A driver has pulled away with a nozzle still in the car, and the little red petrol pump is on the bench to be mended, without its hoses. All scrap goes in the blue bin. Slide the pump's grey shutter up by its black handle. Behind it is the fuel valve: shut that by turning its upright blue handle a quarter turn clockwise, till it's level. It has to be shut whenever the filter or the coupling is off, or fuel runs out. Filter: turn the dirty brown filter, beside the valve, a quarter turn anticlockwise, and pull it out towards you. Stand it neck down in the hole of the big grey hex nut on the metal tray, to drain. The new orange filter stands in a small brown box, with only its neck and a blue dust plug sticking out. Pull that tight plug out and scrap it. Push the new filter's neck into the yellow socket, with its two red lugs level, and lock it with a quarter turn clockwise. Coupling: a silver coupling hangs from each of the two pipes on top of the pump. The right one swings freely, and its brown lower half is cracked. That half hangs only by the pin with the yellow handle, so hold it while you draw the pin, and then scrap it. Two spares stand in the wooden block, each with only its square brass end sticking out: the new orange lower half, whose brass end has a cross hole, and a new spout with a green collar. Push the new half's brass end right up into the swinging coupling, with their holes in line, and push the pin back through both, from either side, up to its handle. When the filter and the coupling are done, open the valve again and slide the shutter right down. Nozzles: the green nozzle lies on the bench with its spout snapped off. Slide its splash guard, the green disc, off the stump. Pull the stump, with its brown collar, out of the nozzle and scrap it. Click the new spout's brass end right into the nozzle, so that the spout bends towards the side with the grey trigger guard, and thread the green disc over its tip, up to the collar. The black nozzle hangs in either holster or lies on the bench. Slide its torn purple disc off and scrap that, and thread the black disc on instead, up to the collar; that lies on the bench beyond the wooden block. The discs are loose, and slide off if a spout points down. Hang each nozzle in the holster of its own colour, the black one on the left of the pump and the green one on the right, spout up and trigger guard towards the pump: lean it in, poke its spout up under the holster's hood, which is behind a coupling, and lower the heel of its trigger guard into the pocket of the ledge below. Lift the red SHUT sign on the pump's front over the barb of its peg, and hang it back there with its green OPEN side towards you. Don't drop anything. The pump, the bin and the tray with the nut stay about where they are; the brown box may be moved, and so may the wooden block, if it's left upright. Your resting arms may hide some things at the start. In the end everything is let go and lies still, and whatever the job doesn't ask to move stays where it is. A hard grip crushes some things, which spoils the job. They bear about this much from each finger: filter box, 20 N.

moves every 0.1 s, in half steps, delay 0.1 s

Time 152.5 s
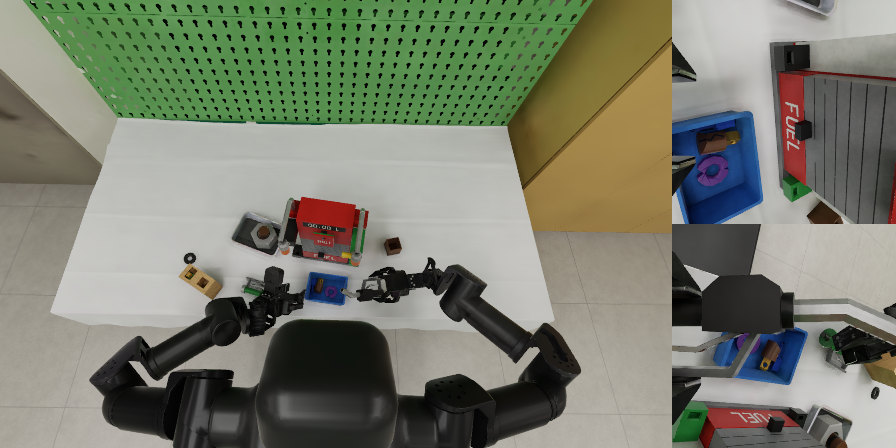C565 R535777321428570504487481597056e623708254 L471785321540574554591476465056e381723245

L440490505492488504500
L427486514494486506500
L451488509496490504500
L451490511494490506500
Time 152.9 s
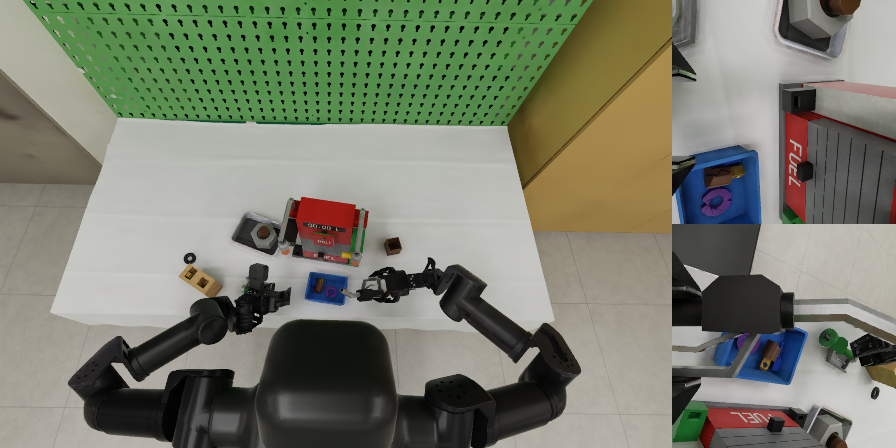C565 R535777321428570504487481597056e623708254 L459784322534578553594478473056e376714244

L441490517489486509500
L429488526489484513500
L453486522494490508500
L453486526494490508500
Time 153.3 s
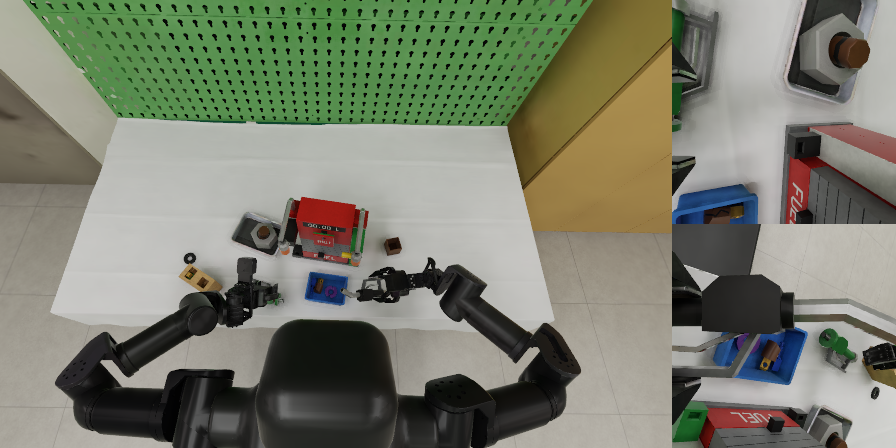C565 R535777321428570504487481597056e623708254 L447783325524584549597482484056e374709246

L441488523487488509500
L430482532489486511500
L450484527496490508500
L453486526494490508500
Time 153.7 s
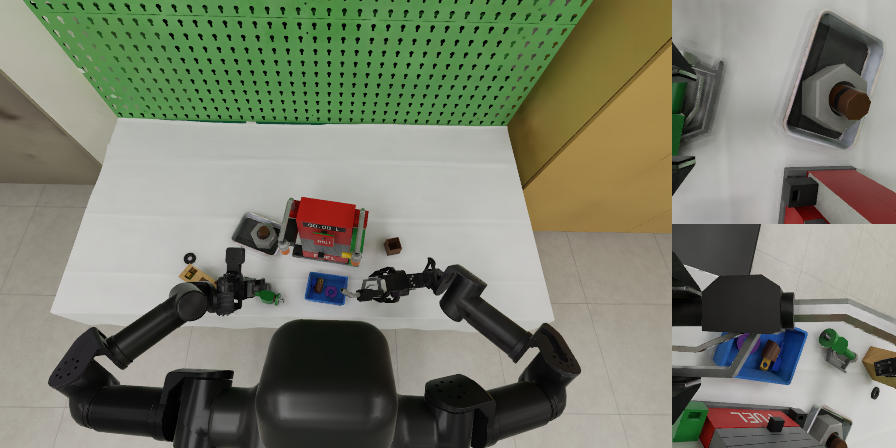C565 R535777321428570504487481597056e623708254 L436782329514589544599488493056e373706248

L441488523487486509500
L434482533489484511500
L459486526496490508500
L459488524496490504500
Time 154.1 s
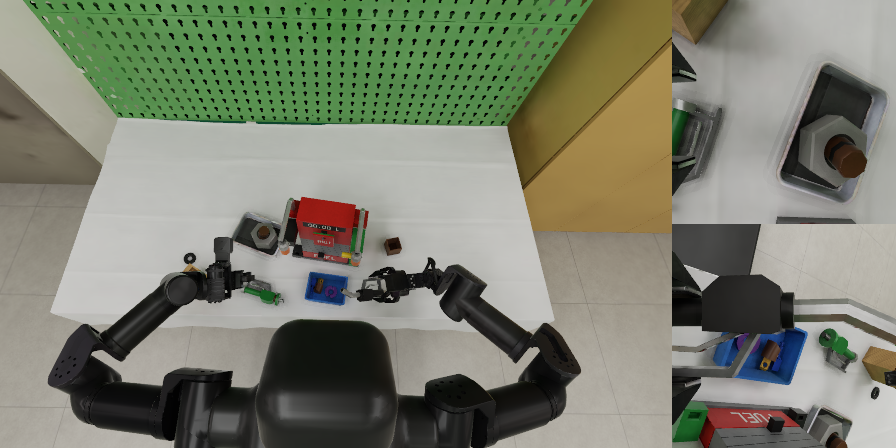C565 R535777321428570504487481597056e623708254 L422780333502593536600496504056e373705251

L445492519490488505500
L432490529490486507500
L459492524494490504500
L459494522496490502500
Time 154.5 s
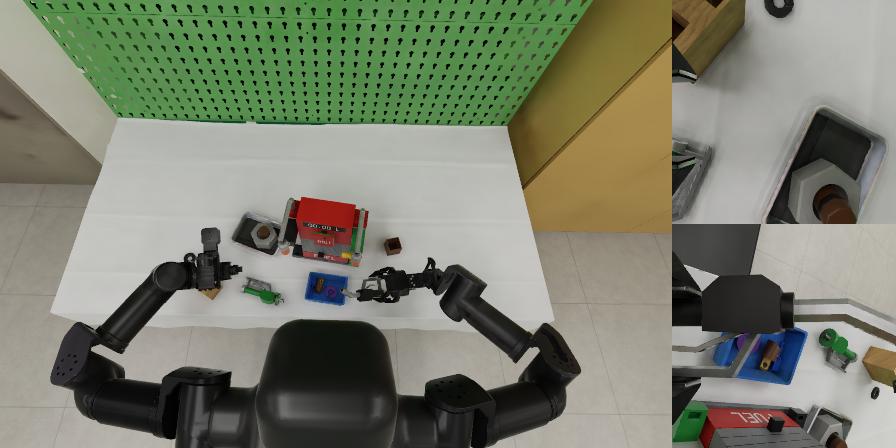C565 R535777321428570504487481597056e623708254 L411779336495595530599501512056e374706253

L449498521496488500500
L435496527496486502500
L459496518496490500500
L459500520498492498500
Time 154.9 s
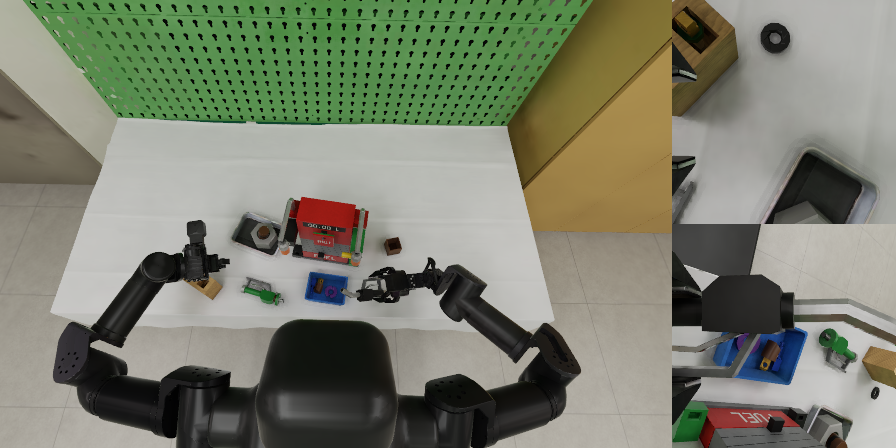C565 R535777321428570504487481597056e623708254 L400779340491596526598503520056e374706255

L447504521500490496500
L435502525500486496500
L457500518500492496500
L459502522502492496500
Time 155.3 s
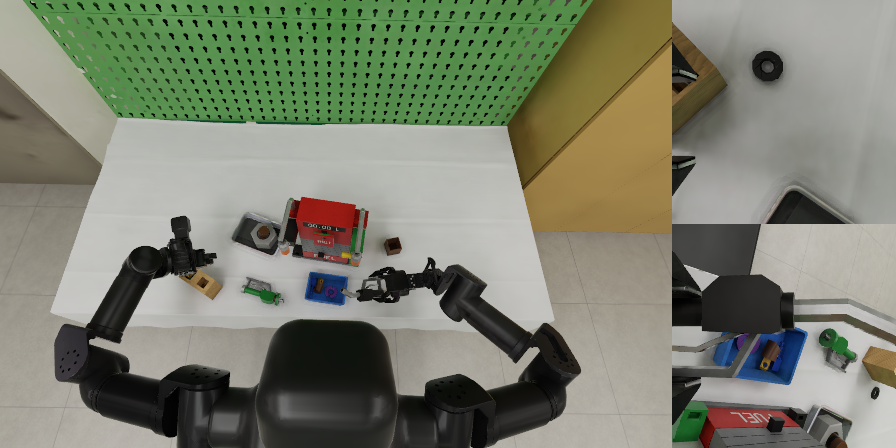C565 R535777321428570504487481597056e623708254 L388781343492597524596502526056e375706257

L449508523502490494500
L437510527502486494500
L459504520502490496500
L471520523504490498500
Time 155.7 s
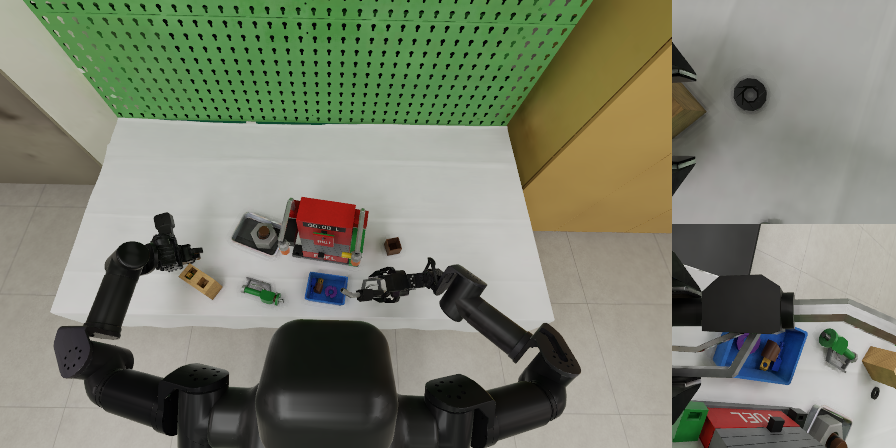C565 R535777321428570504487481597056e623708254 L377783347492597525594499534056e376707260

L466538528506488500500
L471540525506486500500
L485536523506488500505
L491534520506490502505
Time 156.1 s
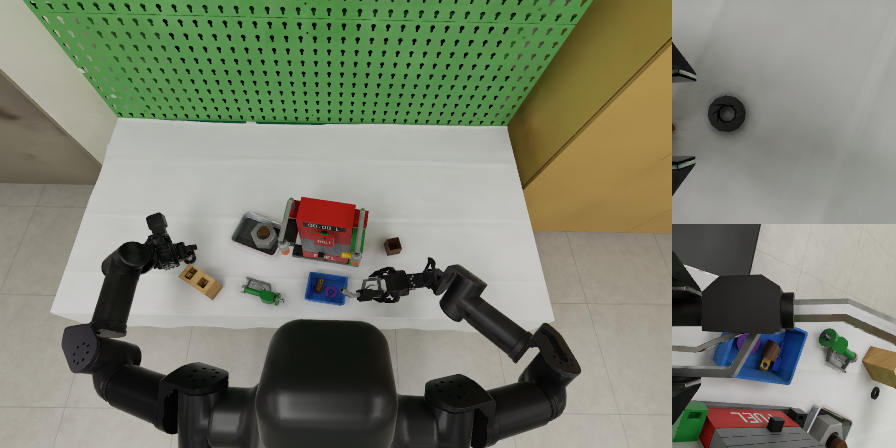C565 R535777321428570504487481597056e623708254 L370790351488595527591499542057e379711262

L499532516504492502500
L499528510504494502500
L502522508
L502518506502498500500
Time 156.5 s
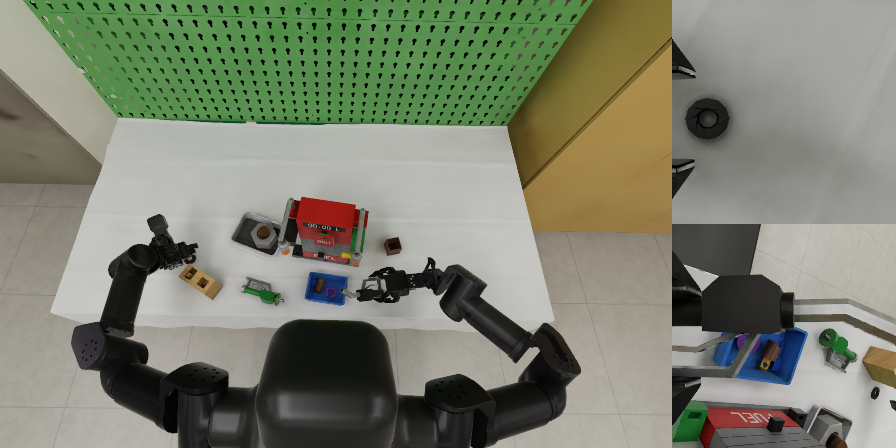C565 R535777321428570504487481597056e623708254 L368795353485594529589500546060e381714263

L502514508502496500500
L501514510
L502514508502496500500
L503512510
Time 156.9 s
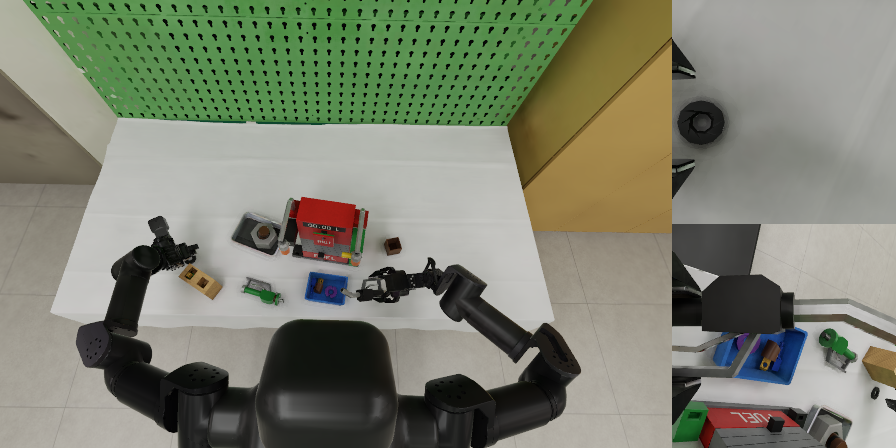C565 R535777321428570504487481597056e623708254 L367798354483594529587501548060e382715264

L506508506
L506502506
L506498506
L506498504
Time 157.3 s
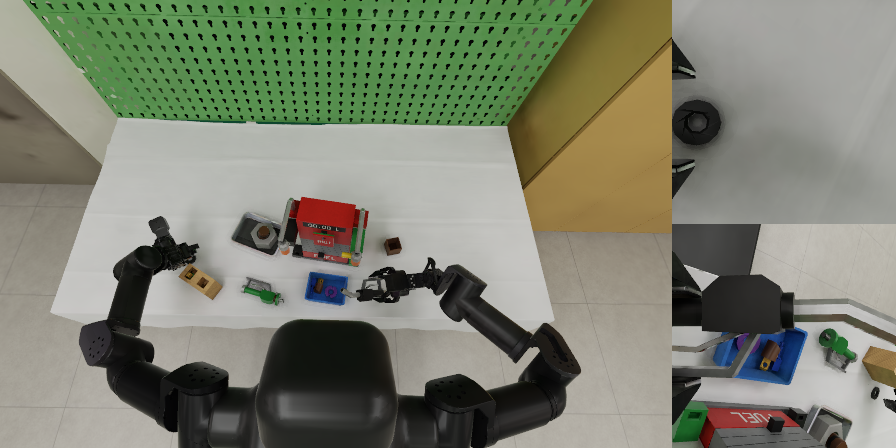C565 R535777321428570504487481597056e623708254 L367800354483594529587501549060e382716265

L506500504
L506500504
L506500504
L502498502
L502498502
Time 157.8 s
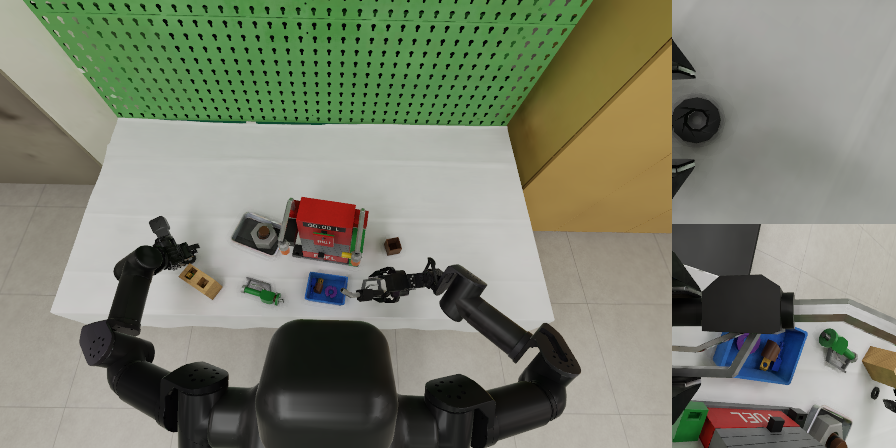C565 R535777321428570504487481597056e623708254 L367800355483594530587500549060e383717266

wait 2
L495528510502500500500
L491554518
L495552512
L497530512
L493522510
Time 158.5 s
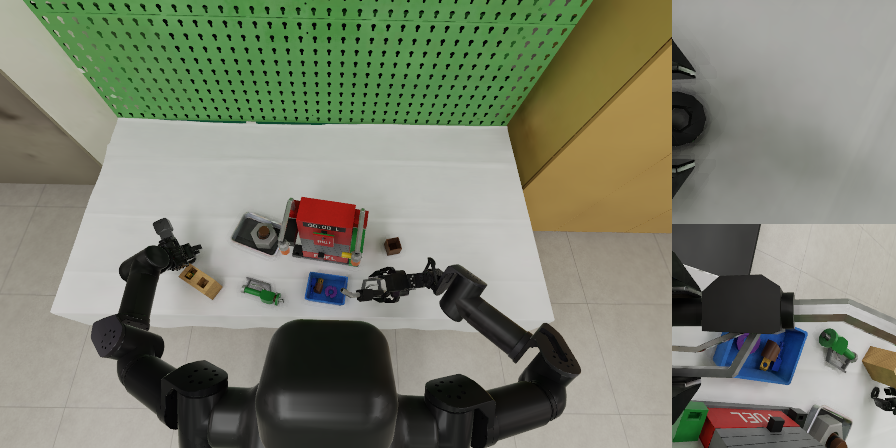C565 R535777321428570504487481597056e623708254 L366808358483594531587500549060e387719269

L498514504
L500504500
hold
hold
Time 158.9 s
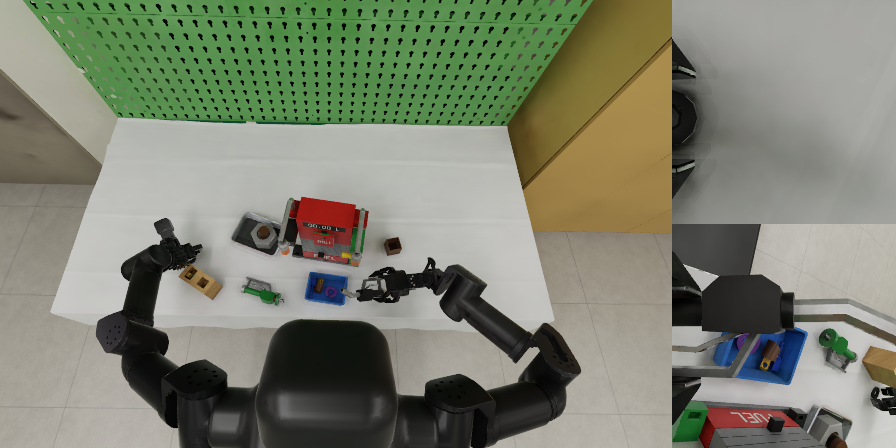C565 R535777321428570504487481597056e623708254 L366810358483594531587500549060e388719271

L498500500500498500460
L498500500500498500460
L500502500500500500460
L500502500500500500460
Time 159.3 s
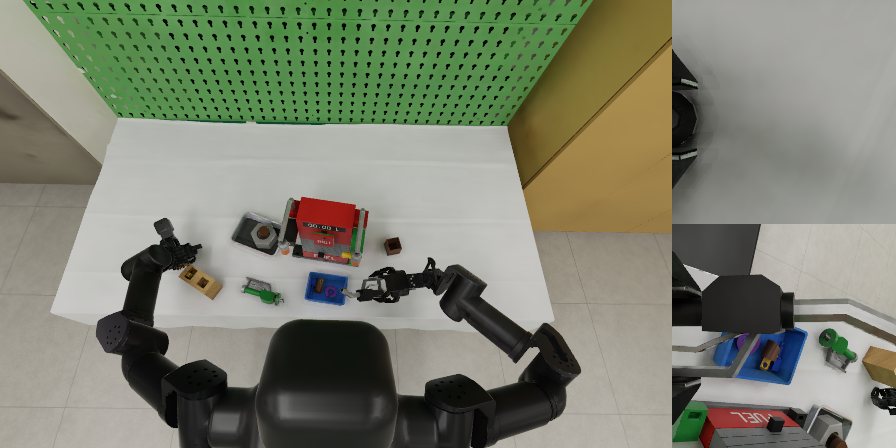C565 R535777321428570504487481597056e623708254 L366810358483594531587500549044e388719271

L500500500500500500460
L500500500500500500460
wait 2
L500460498
L500420498
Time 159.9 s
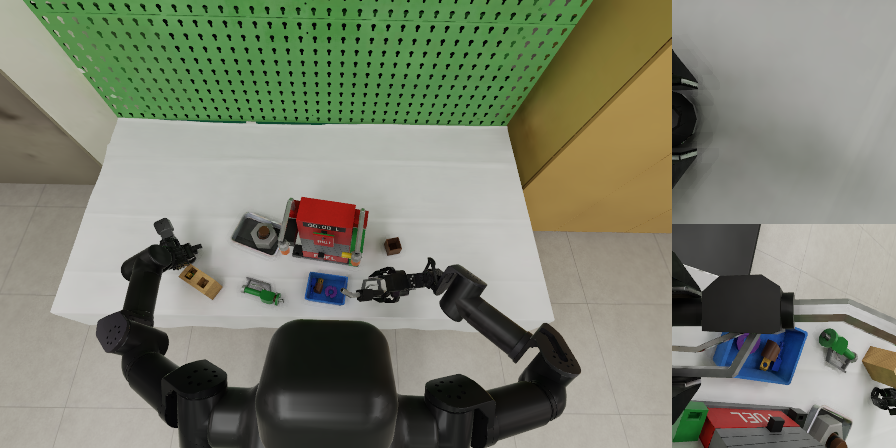C565 R535777321428570504487481597056e623708254 L367808358484594530587500549044e387719271

L492438502
L492480502
L500502496
hold
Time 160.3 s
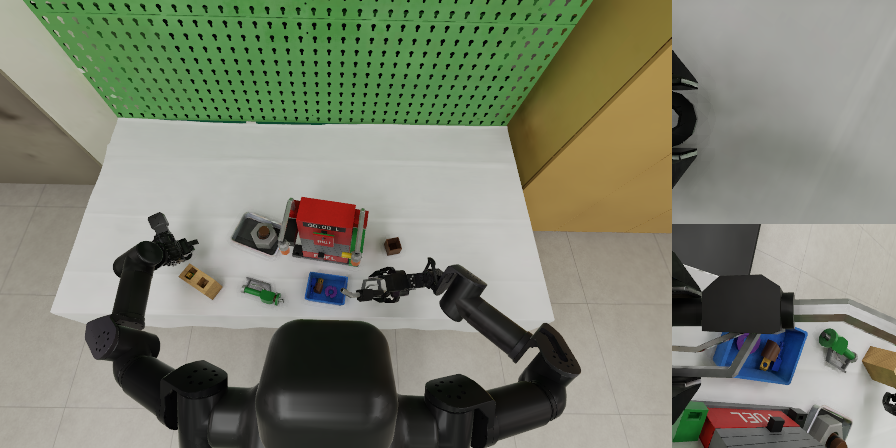C565 R535777321428570504487481597056e623708254 L366800359483594531587499549044e383715267

hold
L509456482500504496490
L518412469502508492490
L522400467506512492490
L538416462504512492490
L552448465502512492490
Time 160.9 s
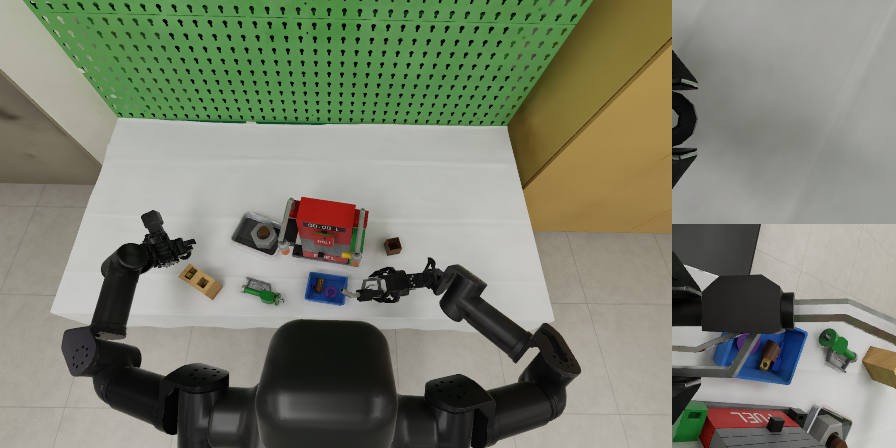C565 R535777321428570504487481597056e623708254 L375781352494594535590490542044e376708258

L553470473502510492490
L555484477502508492490
L557484479502508494490
L563484477502510492490
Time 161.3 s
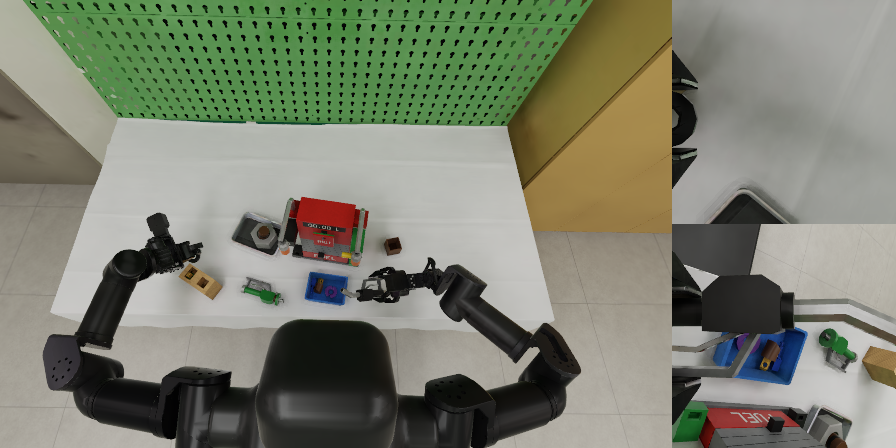C565 R535777321428570504487481597056e623708254 L386777348501593537592484537044e373703252

L565482477502510492490
L539488484502506496490
L541490486502506496490
L557484483502508492490
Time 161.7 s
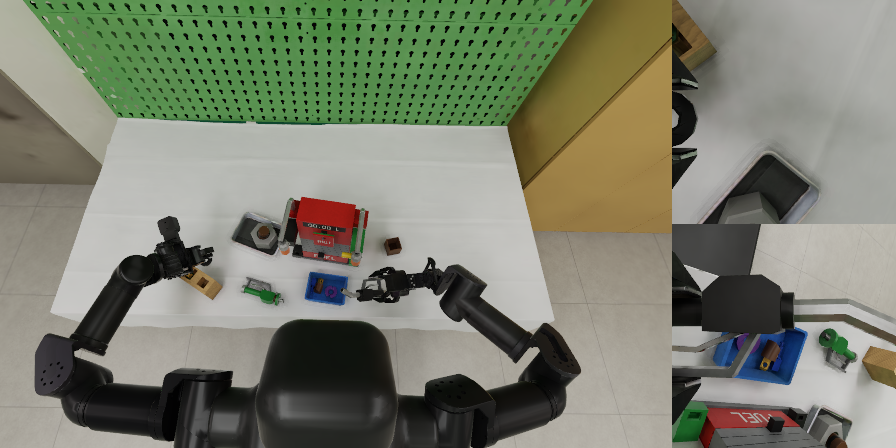C565 R535777321428570504487481597056e623708254 L397774345508592539592479532044e371699249

L569482480503510490490
L541490486502506496490
L543490484502506496490
L557482483502508492490
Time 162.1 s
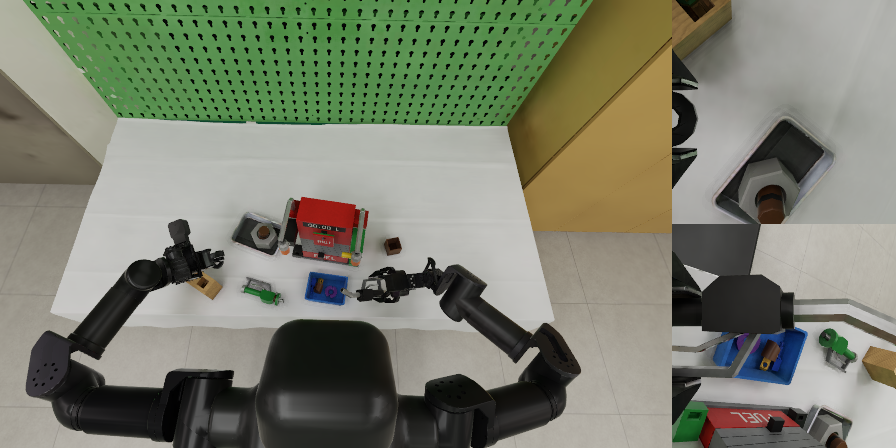C565 R535777321428570504487481597056e623708254 L408771342515590540593473527044e370694248

L567480479503510490490
L543488486502506494490
L543490484502506496490e498494498
L559484483502508492490e500500498
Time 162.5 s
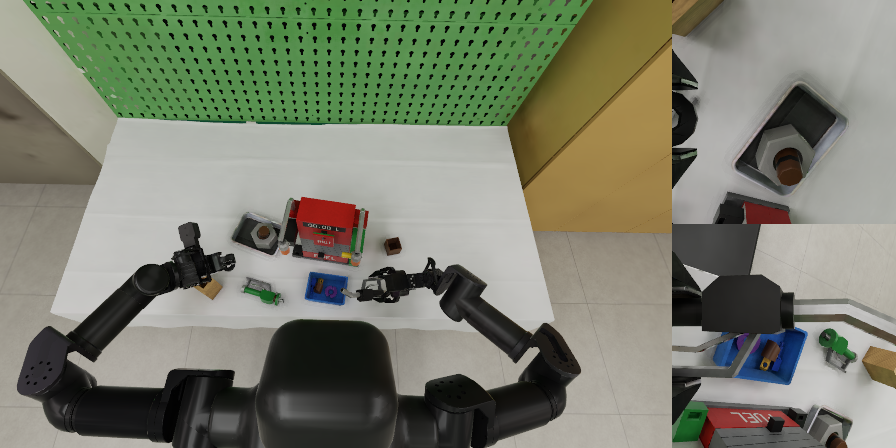C565 R535777321428570504487481597056e623708254 L421767339522588541592467520044e369691247

L571484480503510490490
L547490486502506494490
L547486488502506494490
L559484483502508492490
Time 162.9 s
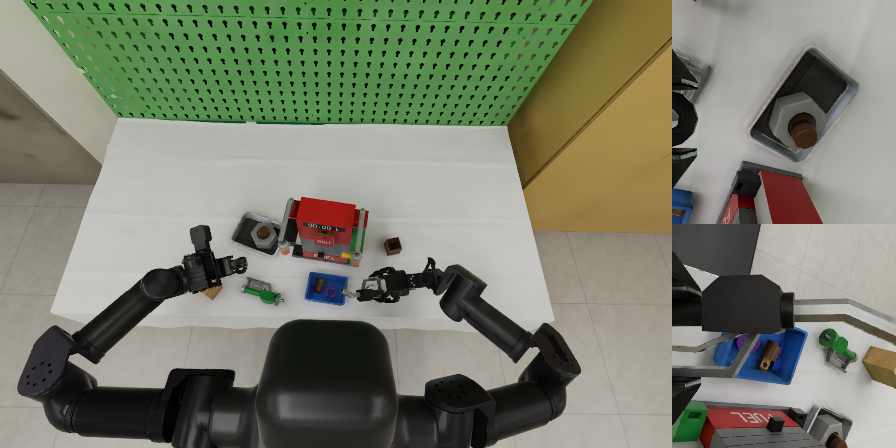C565 R535777321428570504487481597056e623708254 L430765336528587541592463516044e370692247

L573480482505510488490
L549486489502506492490
L549486489502506492490
L561482485505508490490
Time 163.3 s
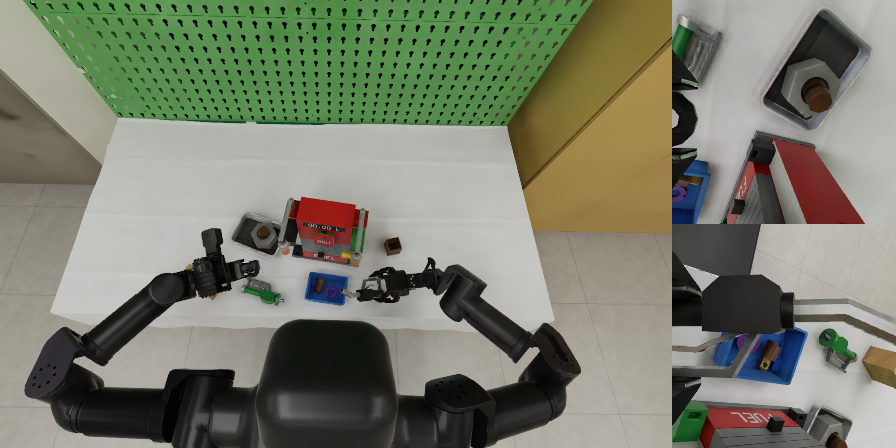C565 R535777321428570504487481597056e623708254 L441762333535584541590458510044e370697247

L573480480505510490490
L547486488502506494490
L551482491504506492490
L561480487505508490490
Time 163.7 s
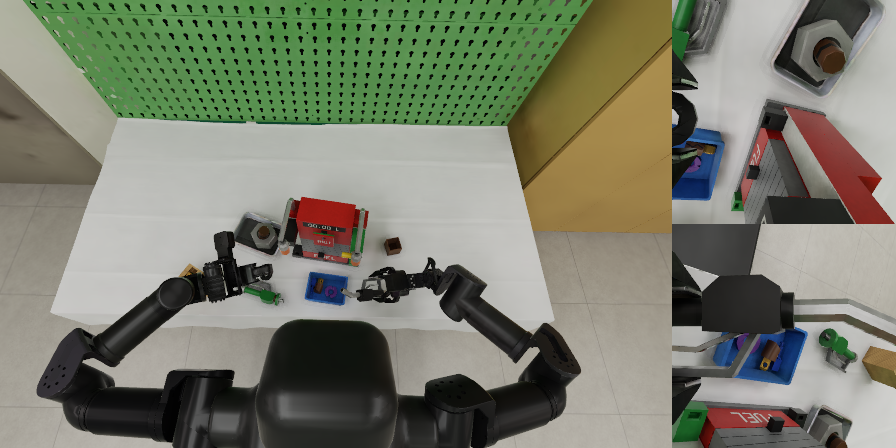C565 R535777321428570504487481597056e623708254 L452760330541581541588453505044e372704247

L573480482505510488490
L549486489502506494490
L549484487502506494490
L563480485505508490490
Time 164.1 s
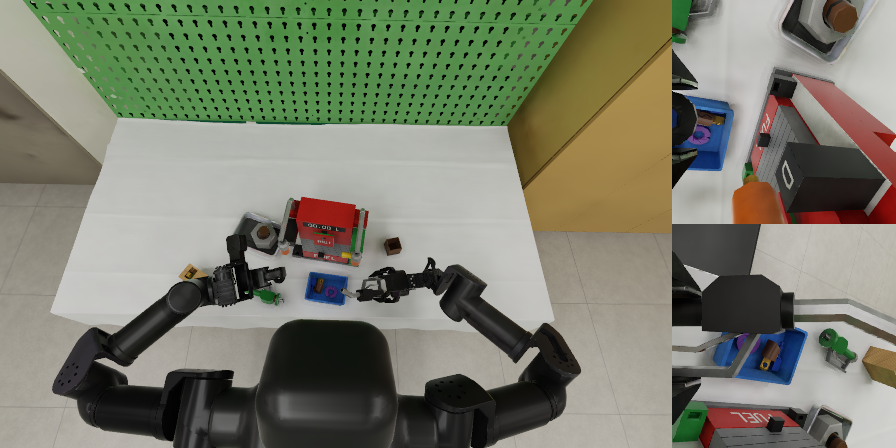C565 R535777321428570504487481597056e623708254 L463757327547578540586448500044e375711249

L573478482505510488490
L549484489502506492490
L549482489504506492490
L561482487504508492490
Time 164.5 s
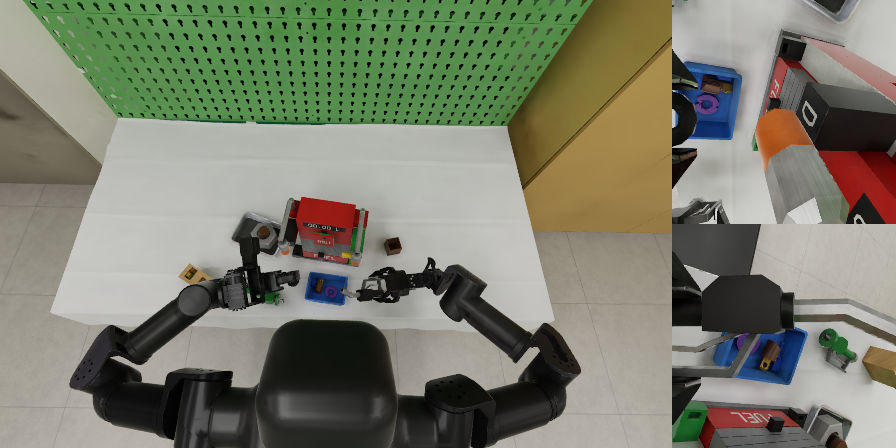C565 R535777321428570504487481597056e623708254 L475754324554574540582444494044e379719251

L573478480505510490490
L549482489504506492490
L549484487502506492490
L561482485502508492490
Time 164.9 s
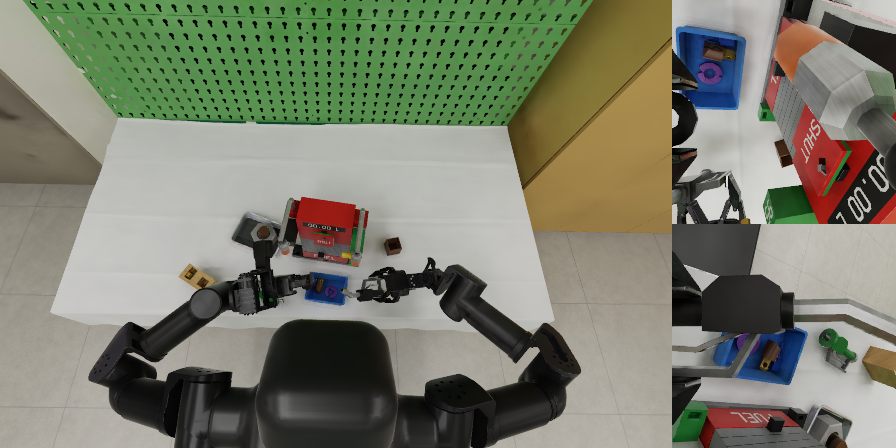C565 R535777321428570504487481597056e623708254 L488750320560570538578439488044e385726254

L569478482503510488490
L549482489504506492490
L541488490502506494490
L539488490502506494490
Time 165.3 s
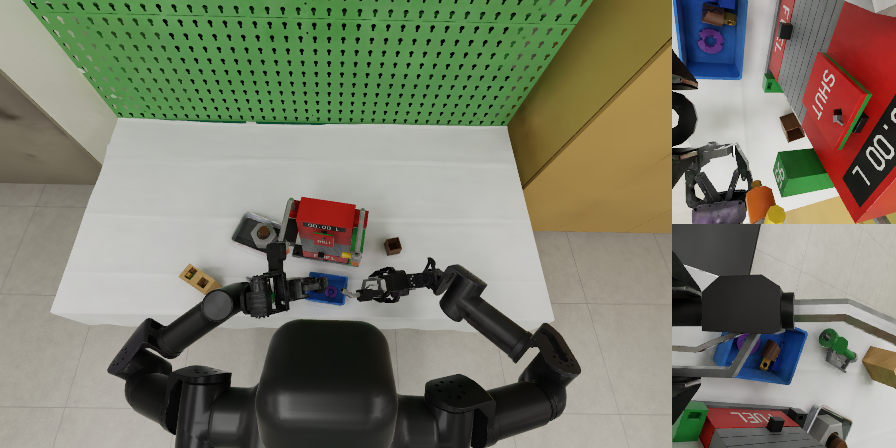C565 R535777321428570504487481597056e623708254 L497748318565567536575435484044e390731257

L534488492502504494490
L528490491
L524492493502504496490
L520492495
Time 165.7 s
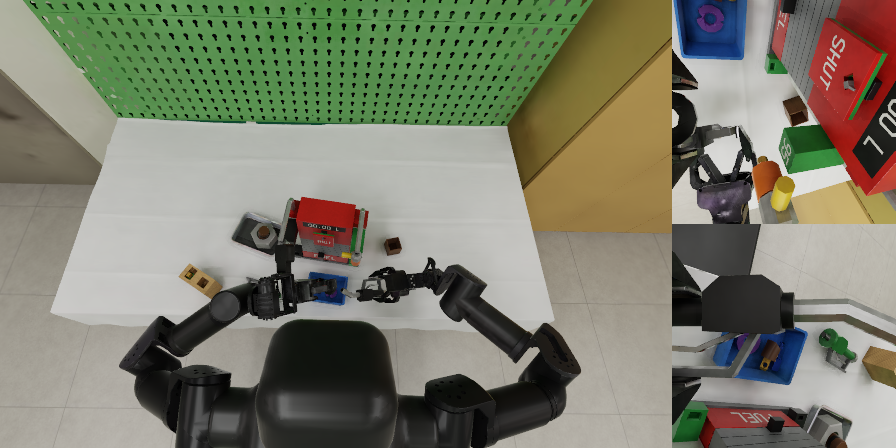C565 R535777321428570504487481597056e623708254 L503746316568564535572433481044e394734258

L516496497
L514496497500502498490
L514494497
L514496497502502498490
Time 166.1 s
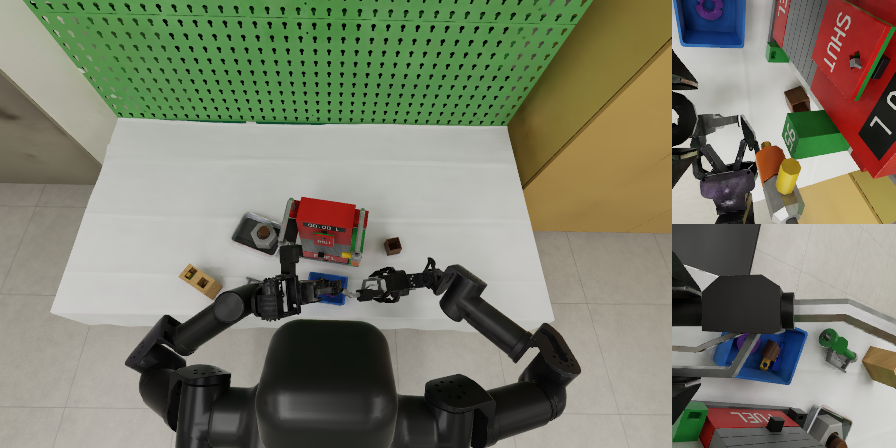C565 R535777321428570504487481597056e623708254 L506745315570563535571433480044e396736260

L510496499
L506498498
hold
hold
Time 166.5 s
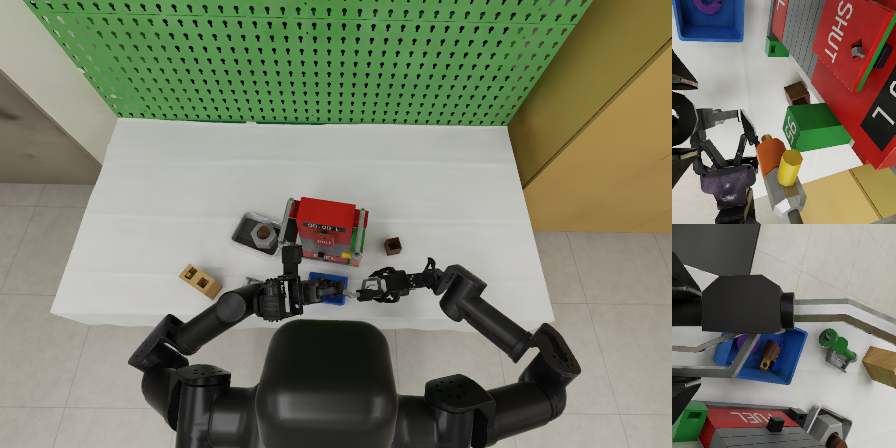C565 R535777321428570504487481597056e623708254 L507745315570563534571432479044e397737260

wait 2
L506500500
L510504501500498502490
L510504501
L510504501500500502490
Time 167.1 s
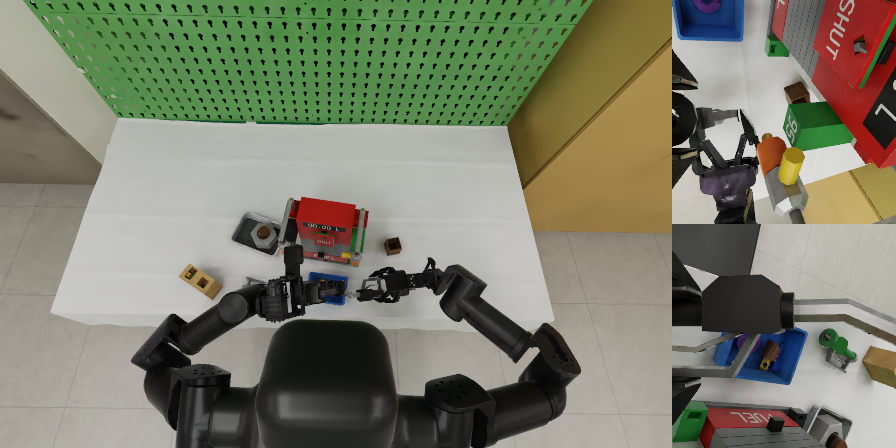C565 R535777321428570504487481597056e623708254 L508745315569563535571433479044e398738261

L510506501
L510506499
L508508498
L508510498
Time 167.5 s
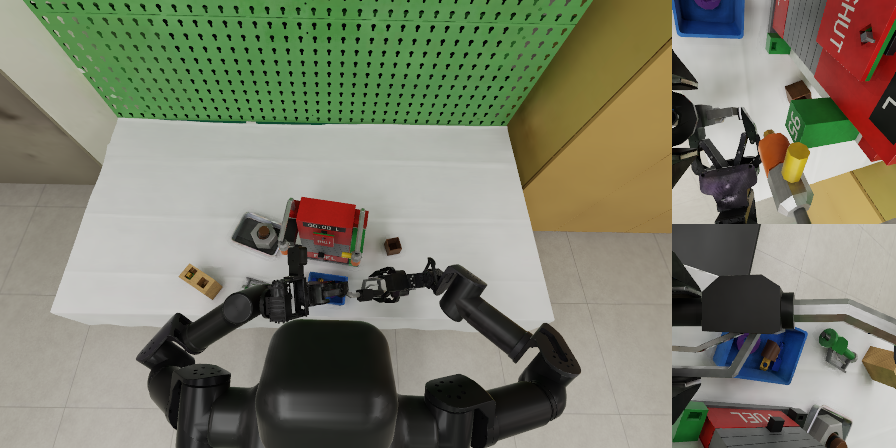C565 R535777321428570504487481597056e623708254 L510746315569564535572434479044e400739261

L508512498
L508510496
L508508496
L508510496
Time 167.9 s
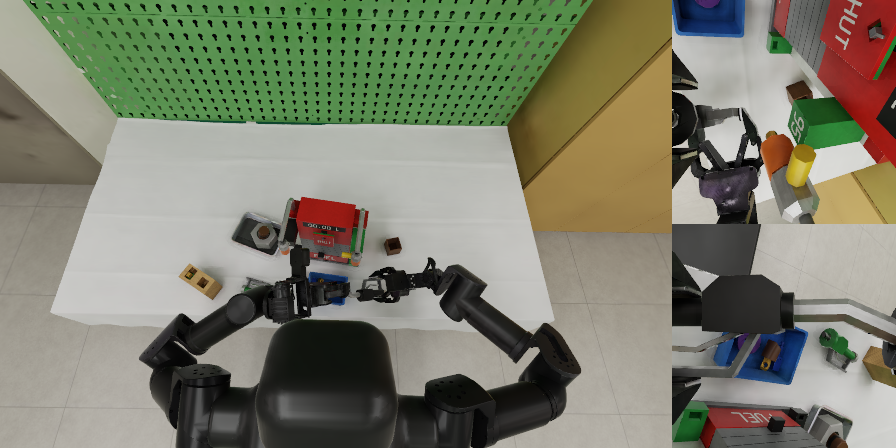C565 R535777321428570504487481597056e623708254 L511748315568564535572434479044e401740261

L508510496
L510512495
L510512497
L508510496
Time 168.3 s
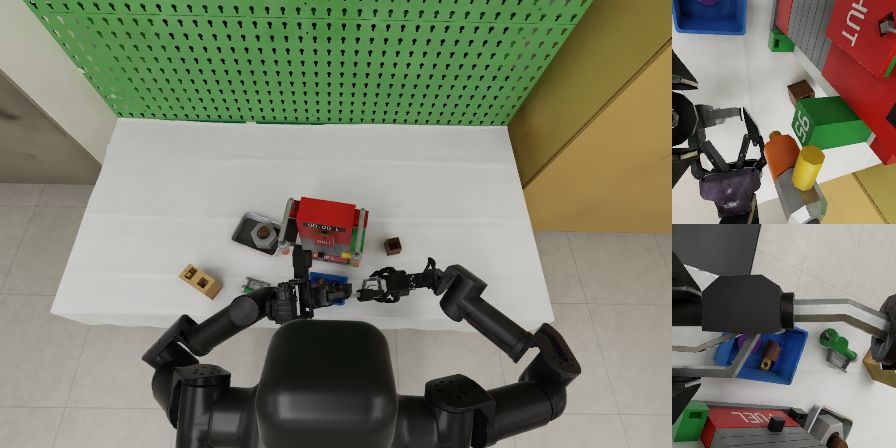C565 R535777321428570504487481597056e623708254 L513750314569564535572434479044e403741260

L508510496
L510512497
L508510496
L508510496
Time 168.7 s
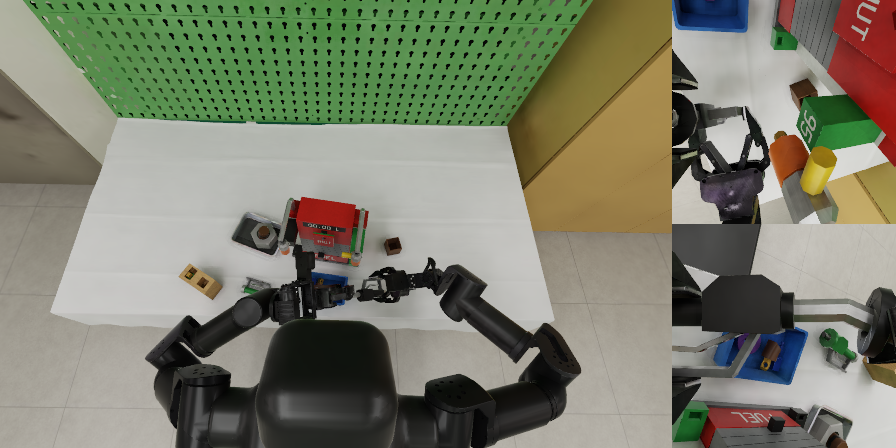C565 R535777321428570504487481597056e623708254 L515752314569564535572434479044e404742260

L510512497
L510510497
L508510496
L510510497
